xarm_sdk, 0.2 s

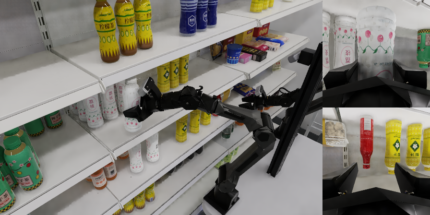R 242 -210 164, 87 31 -38, -34 94 0, 70. L 316 504 433, 78 51 -37, -55 84 0, 56. Camera -262 885 928, 60 -55 -58, -68 -74 0
right.set_servo_cartesian([241.9, -210.2, 164.1, 179.3, 67.9, -161.0])
right.set_gripper_position(707)
left.set_servo_cartesian([316.3, 503.9, 433.3, -179.3, 68.6, -146.1])
left.set_gripper_position(569)

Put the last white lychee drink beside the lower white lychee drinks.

right.set_servo_cartesian([241.8, -210.3, 164.0, 179.3, 67.9, -161.0])
right.set_gripper_position(710)
left.set_servo_cartesian([264.4, 444.6, 416.2, -180.6, 65.8, -151.4])
left.set_gripper_position(388)
